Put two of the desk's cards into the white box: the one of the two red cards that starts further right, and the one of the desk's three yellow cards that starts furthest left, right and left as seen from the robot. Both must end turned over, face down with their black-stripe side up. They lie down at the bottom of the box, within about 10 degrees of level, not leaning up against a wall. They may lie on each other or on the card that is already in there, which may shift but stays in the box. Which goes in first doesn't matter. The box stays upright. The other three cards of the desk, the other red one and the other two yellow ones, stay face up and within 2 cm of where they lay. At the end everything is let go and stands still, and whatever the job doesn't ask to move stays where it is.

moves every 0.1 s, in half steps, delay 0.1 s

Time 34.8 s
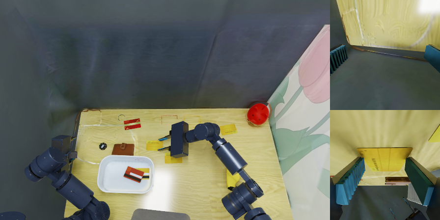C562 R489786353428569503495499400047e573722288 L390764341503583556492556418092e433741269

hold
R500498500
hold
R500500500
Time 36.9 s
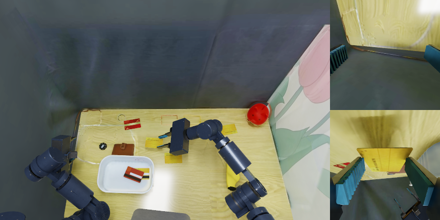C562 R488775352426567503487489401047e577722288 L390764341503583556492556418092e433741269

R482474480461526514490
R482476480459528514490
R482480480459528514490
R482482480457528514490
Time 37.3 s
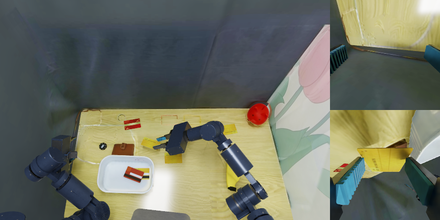C562 R484769348420560500470459414047e579725287 L390764341503583556492556418092e433741269

R482484482455528514490
R483486486455526512490
R485486487455526512490
R485484487455526512490
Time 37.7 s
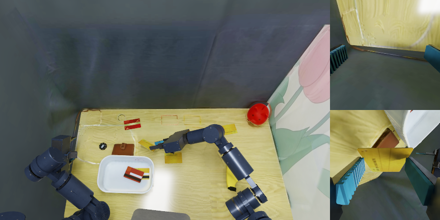C562 R481766345414551498460430441047e579729284 L390764341503583556492556418092e433741269

R487486487455526512490
R487486489455524512490
R485486491455524510490
R485484493455524510490
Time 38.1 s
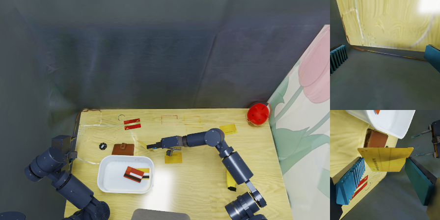C562 R478763343410543499459412478047e579733281 L390764341503583556492556418092e433741269

R487482493455522510490
R487482493453520511490
R485480495453520511490
R483478494453518511490
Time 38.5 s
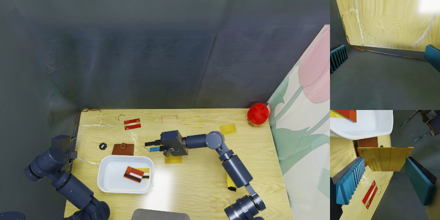C562 R476760342407536501465408518047e579736278 L390764341503583556492556418092e433741269

R485478491455516508490
R483476488454514506490
R480476484454512506490e485506491
R480480478454510504490
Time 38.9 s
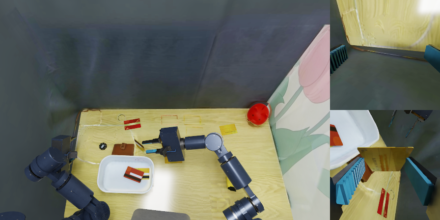C562 R472755340405530501475420554047e577737277 L390764341503583556492556418092e433741269

R479484474454508502490
R479490468454506500490
R478494462453504496490
R480504456455502492490
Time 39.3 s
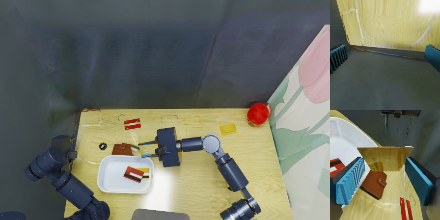C562 R468752334404529496480444581047e574738275 L390764341503583556492556418092e433741269

R481512454457502490490
R486524455457504488490
R488532457458504486490
R490540459464504485490
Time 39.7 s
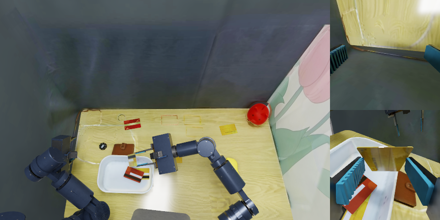C562 R464756324407534488480477595047e572738274 L390764341503583556492556418092e433741269

R492544463469506487490e505506493
R493546471479504492490e507508491
R494548478487502495490
R492542485494502497490
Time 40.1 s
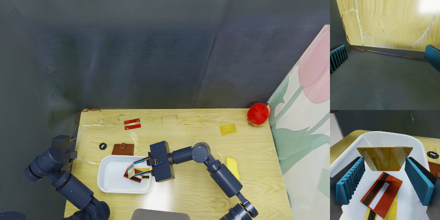C562 R463765316409538484482498598047e572739272 L390764341503583556492556418092e433741269

R495534492
R498524496
R498514498
R500506500
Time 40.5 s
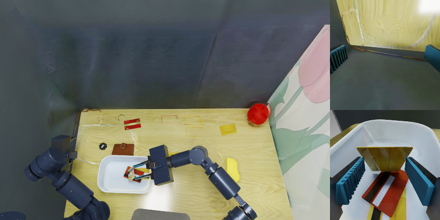C562 R462772315410539484482500598047e571741270 L390764341503583556492556418092e433741269

Re507498505
hold
hold
hold
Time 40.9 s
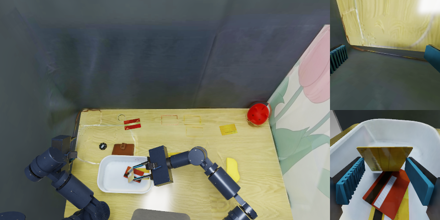C562 R461773314409539483482500598047e571740271 L390764341503583556492556418092e433741269

R500500500500500500521
R500500500500500500521
R498500500500500500517
hold
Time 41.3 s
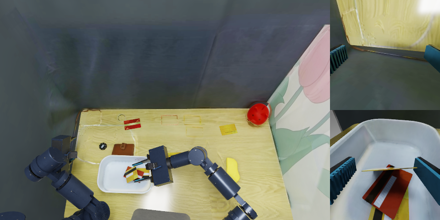C562 R461773314409539483482500598068e571740271 L390764341503583556492556418092e433741269

hold
hold
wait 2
R502496500
R502492500
